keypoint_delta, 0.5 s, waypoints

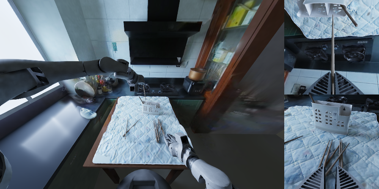R 183 575 325, -18 56 81, 97 0 22, 20. L 6 311 653, 33 58 75, -94 15 30, 5. Base. Camera 699, 0 55 84, 100 0 0

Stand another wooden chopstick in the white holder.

R500500500504500501496500499 L513594496504500499495502501 B500500500
